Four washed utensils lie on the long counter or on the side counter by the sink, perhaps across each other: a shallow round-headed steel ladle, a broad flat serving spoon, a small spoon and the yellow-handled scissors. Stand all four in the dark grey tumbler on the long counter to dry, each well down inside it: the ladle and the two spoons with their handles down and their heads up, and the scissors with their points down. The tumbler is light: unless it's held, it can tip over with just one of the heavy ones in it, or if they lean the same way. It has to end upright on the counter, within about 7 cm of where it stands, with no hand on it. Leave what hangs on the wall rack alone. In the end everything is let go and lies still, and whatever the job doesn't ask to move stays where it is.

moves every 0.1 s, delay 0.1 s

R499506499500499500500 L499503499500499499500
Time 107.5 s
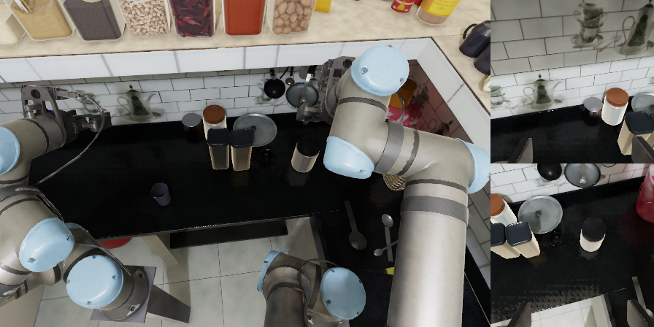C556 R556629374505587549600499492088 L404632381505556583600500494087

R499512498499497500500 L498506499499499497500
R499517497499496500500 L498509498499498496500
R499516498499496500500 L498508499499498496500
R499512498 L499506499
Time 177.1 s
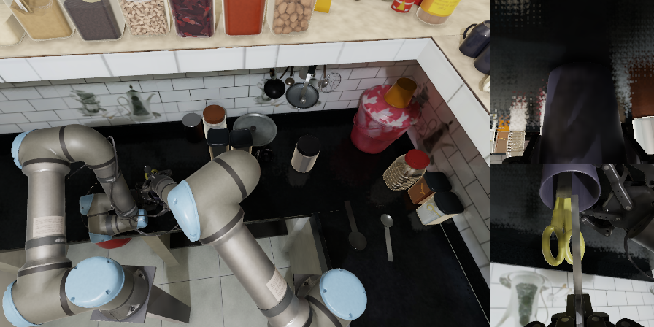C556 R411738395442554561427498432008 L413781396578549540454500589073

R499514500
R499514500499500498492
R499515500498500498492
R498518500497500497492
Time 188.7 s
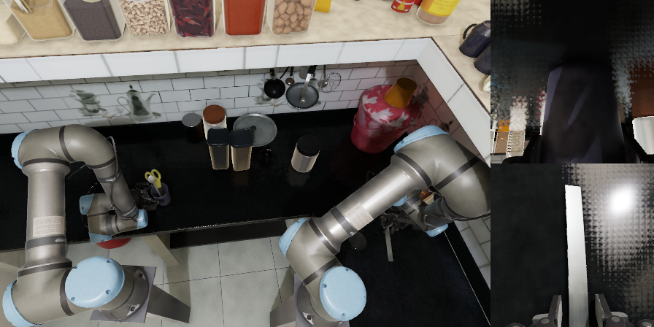C556 R677796357492591459402500518035 L413781396578549540454500589073

R500500500500500500465
R500500500500500500466
R500500500500500500480
R500500500500500500481
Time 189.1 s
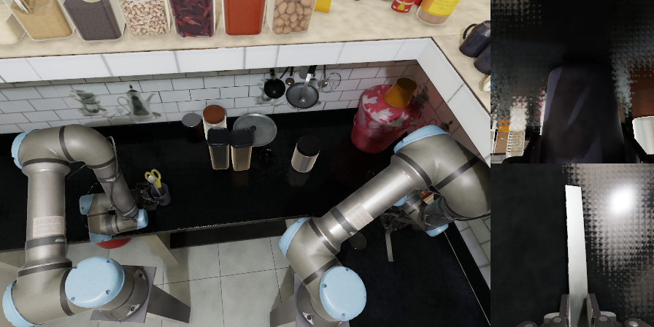C556 R677796357492591459402500518019 L413781396578549540454500589073

R500500500500500500481
R500500500500500500481
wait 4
R500489500
R500478501
R501463505
R502457509
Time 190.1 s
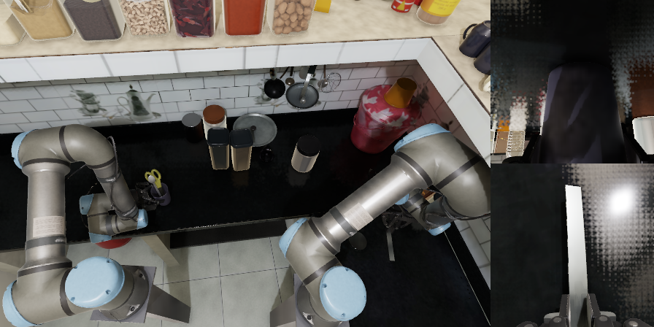C556 R677791358492591459402500518018 L413781396578549540454500589073

R502461510
R502470509
R502484506
R502492503
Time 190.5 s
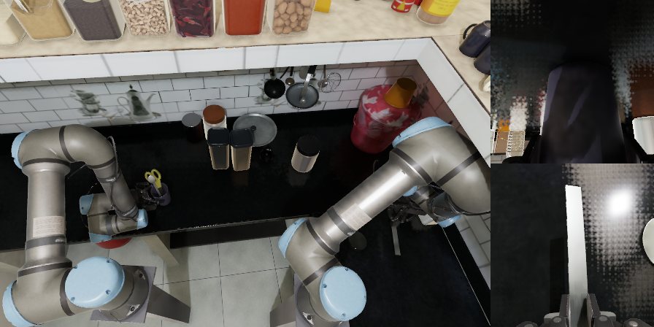C556 R678779360492591458402500518018 L413781396578549540454500589073

hold
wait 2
R497500505500499499490
R486501515501495498490
R468502530501490496490
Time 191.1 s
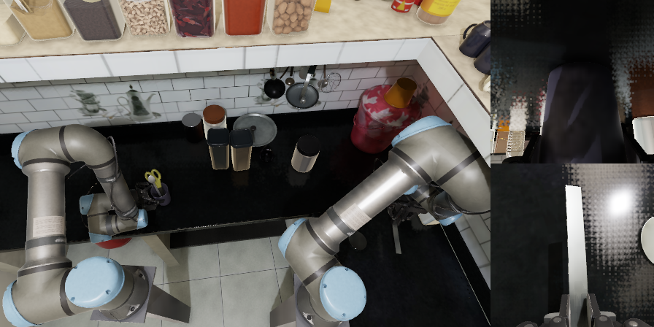C556 R678778361492591459402500518018 L413781396578549540454500589073

R449502544502485494490
R431502554503480492490
R414502558505476491490
R398500557506473491490
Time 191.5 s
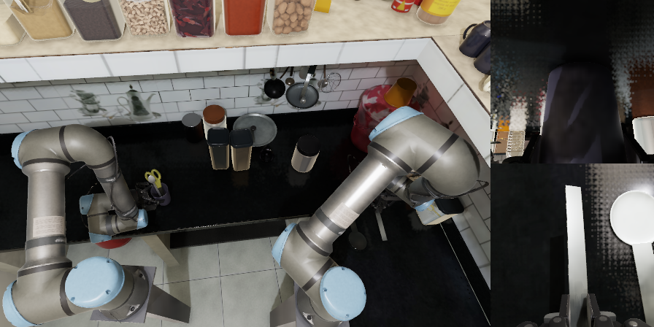C556 R663779376505592460400506501018 L413781396578549540454500589073

R385498553507471490490
R375495543508470490490
R368493531510469491490
R365490517511469492490
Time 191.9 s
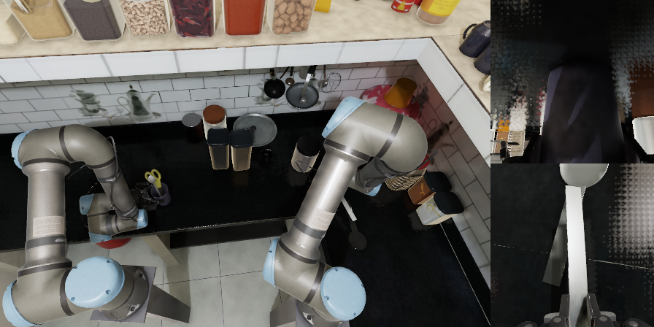C556 R618778398531592477409522464018 L413781396578549540454500589073

R369487503511469493490
R375485490511470494490
R386484480511472496490
R399484473511475497490
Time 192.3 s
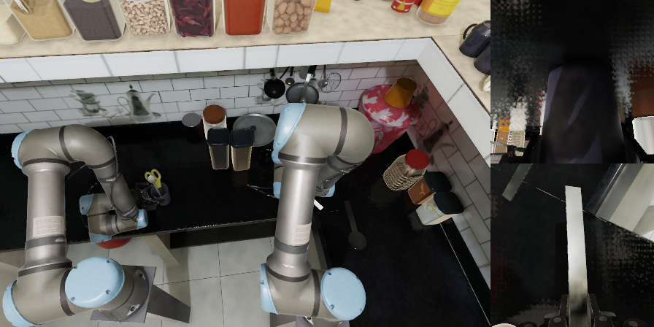C556 R571774401543590505432536437018 L413781396578549540454500589073

R415484470510478498490
R433486470508482499490
R452489476506487499490
R471493484503492499490
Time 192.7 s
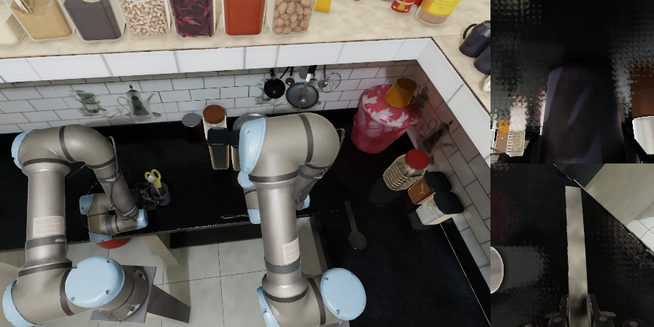C556 R541768392541587526451546426018 L413781396578549540454500589073

R488496493502497499490
R498499498
hold
hold
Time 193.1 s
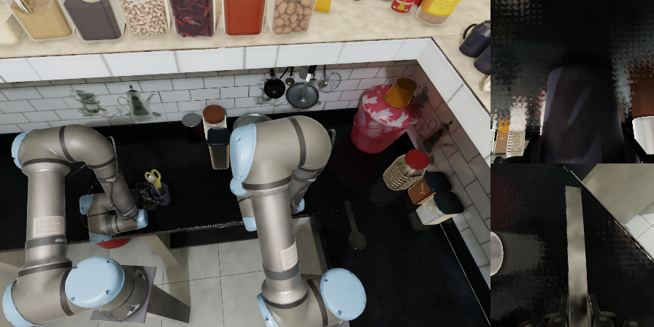C556 R535767390541586530455548425018 L413781396578549540454500589073

hold
R487500506502500504490
R451496522509499514490
R397488540517498528490
R345473547521497541490
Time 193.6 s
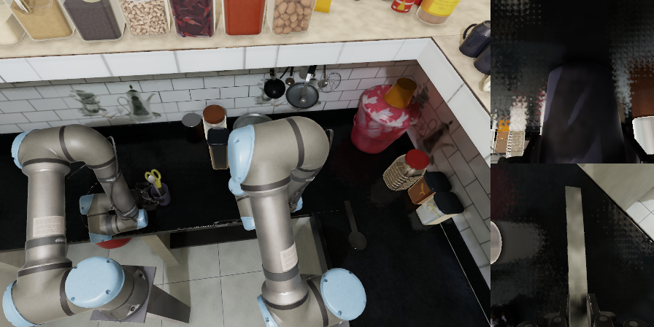C556 R525766395532587537450548428018 L413781396578549540454500589073

R386478530514497530490
R367464518512494535490
R343448501510491542490
R359452499509492538490
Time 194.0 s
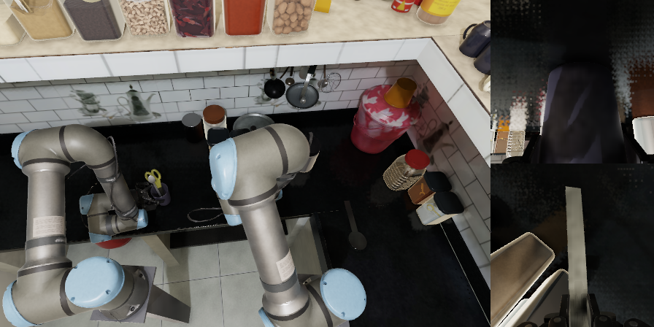C556 R478755408492583556435538434018 L413781396578549540454500589073

R371446479504489536490
R376440463502486535490
R390445466501487530490
R423458464499490521490
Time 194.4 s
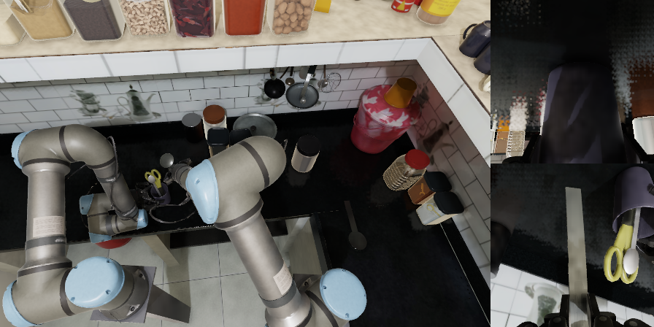C556 R426734402447562557433510426018 L413781396578549540454500589073

R454472475499493513490
R459474479499494512490
R491495495500498503490
R499500500
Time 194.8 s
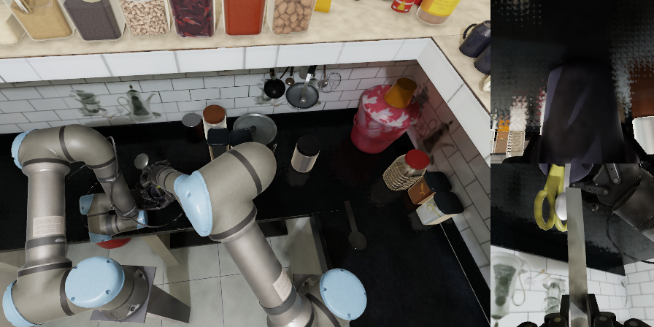C556 R409724394432552552439499421018 L413781396578549540454500589073

hold
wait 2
R500506500499500499490
R500512500
R500517500
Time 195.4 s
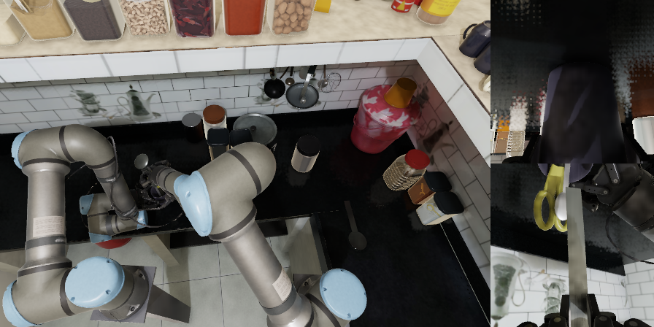C556 R409725394433553552439499421018 L413781396578549540454500589073

R499516500499500499490
R499516499
R499516499499500498490
R499517499499500498490
